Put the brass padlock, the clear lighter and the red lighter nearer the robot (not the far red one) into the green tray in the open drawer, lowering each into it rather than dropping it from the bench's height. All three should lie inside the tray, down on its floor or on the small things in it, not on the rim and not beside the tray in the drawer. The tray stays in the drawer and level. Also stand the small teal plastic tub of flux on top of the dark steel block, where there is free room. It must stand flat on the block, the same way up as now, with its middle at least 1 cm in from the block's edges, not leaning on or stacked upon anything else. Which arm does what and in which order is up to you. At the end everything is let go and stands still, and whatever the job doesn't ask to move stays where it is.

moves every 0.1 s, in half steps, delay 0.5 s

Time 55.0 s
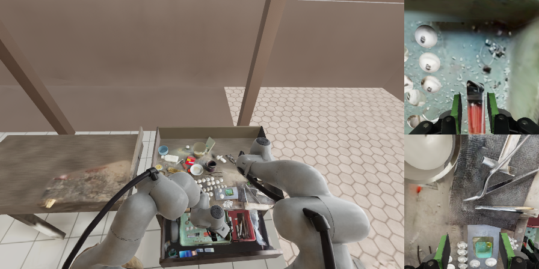C545 R577742394500600500514500401062e577617291 L524812337501600500511500401034e466652326

L497414501
L496378498
L495348496497498503507
L489334495497500503507
L485330495497500503506
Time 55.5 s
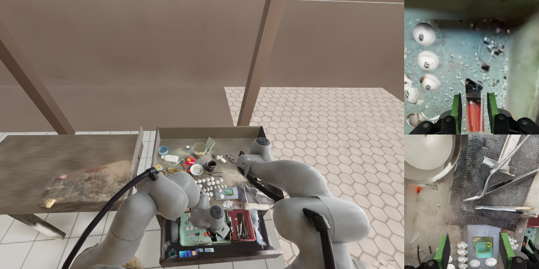C545 R577742394500600500514500401062e577617291 L524811337501600501511501401034e464649325

L483332495
L472342514
L464350532
L454388554498500499500
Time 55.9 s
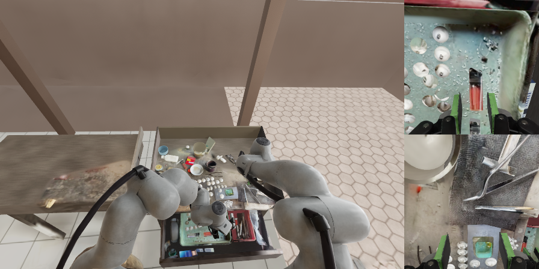C545 R577742394500600500514500401062e577617291 L525793338501600501513501401040e457638320

L451422566
L454450571
L475472548493502497500
L480484550492502494500
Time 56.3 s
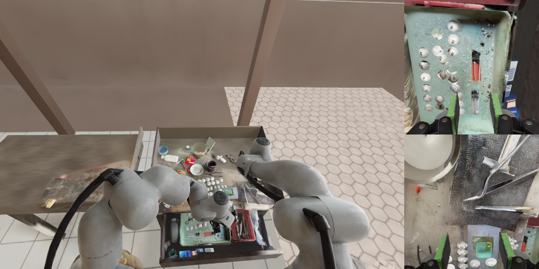C545 R577742394500600500514500401062e577617291 L523769340499600501514501401040e446624309

L482490556492502494500
L478490571493502495500
L487490564493500495500
L487492571494500493500
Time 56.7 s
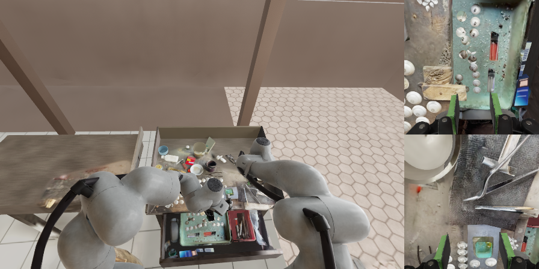C545 R577742394500600500514500401062e577617291 L514760350498600503515504401040e440618301

L487496575492502492500
L483498584492502492500
L491502570491502492500
L492506573491502492500
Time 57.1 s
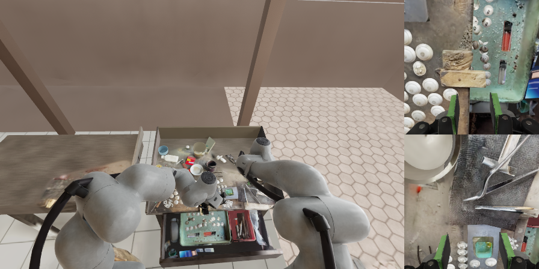C545 R577742394500600500514500401062e577617291 L507759358497600503515503401040e438617302

L492510577489502491500
L488512587489502491500
L496514575491504492500
L494516578491504492500
